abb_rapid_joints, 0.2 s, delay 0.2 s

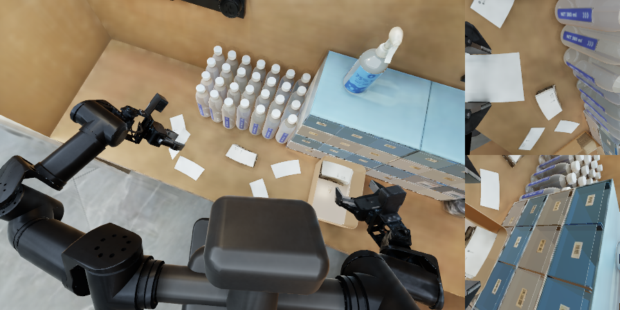R joints 53 -8 -41 -160 -19 51 32, 261 -331 217, 80 21 -57, 26 -97 1, 107. L joints -39 69 -52 -103 58 55 -44, 386 263 132, 1 -64 -77, -71 -54 45, 60. Camera 111 37 962, 28 2 -96, 8 -100 0
T_ROB_R: MoveAbsJ [53.3,-7.8,-40.7,-160.2,-19.4,51.0,32.2], vmax, fine, tool0;
T_ROB_R: g_MoveTo 106.6;
T_ROB_L: MoveAbsJ [-39.0,68.6,-51.7,-103.2,57.9,55.1,-44.3], vmax, fine, tool0;
T_ROB_L: g_MoveTo 60.0;

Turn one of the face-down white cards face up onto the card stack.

T_ROB_L: MoveAbsJ [-39.1,64.7,-50.8,-102.4,58.2,44.9,-54.0], vmax, fine, tool0;
T_ROB_L: g_MoveTo 54.5;
